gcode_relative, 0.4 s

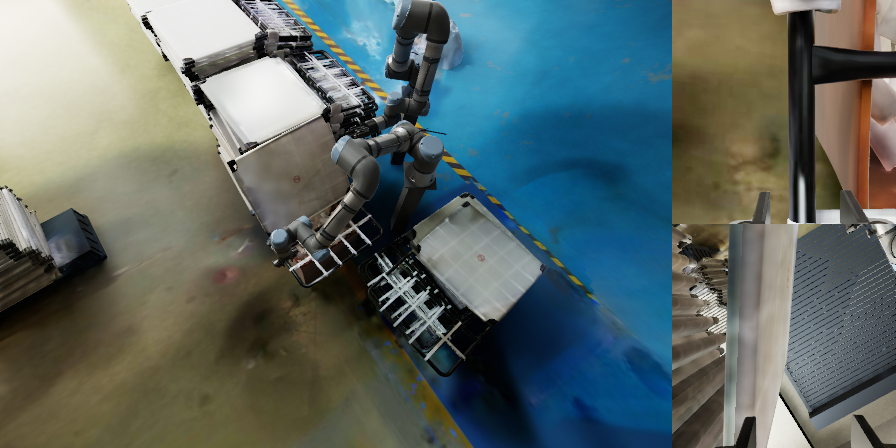R 390 137 698, 83 56 5, -50 71 50, 58. L 650 745 415, 1 0 -100, -77 -64 -1, 45. Camera 388 1268 1934, 2 -45 -89, -100 -7 2

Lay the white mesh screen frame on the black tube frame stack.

T1 G91 G1 X4.6 Y-6.1 Z-7.5 A2.3 B-0.2 C-0.5 S58.2
T2 G91 G1 X0.0 Y0.1 Z0.5 A0.0 B0.0 C0.0 S44.3
